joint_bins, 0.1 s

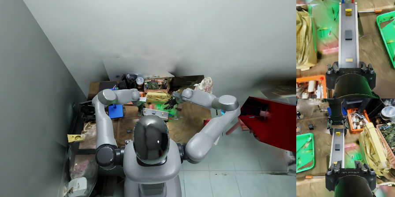R joints 20 44 -95 84 59 -11 -31, 503 -148 113, 14 54 -83, 97 -26 0, 43. L joints 160 78 -68 -63 -59 8 38, 501 32 26, -7 -26 -96, -97 25 0, 65. Camera -193 9 1502, 49 -1 -87, -6 -100 -2

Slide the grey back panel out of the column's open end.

124 129 130 130 130 132 134 105 128 128 128 128 128 128 128 59
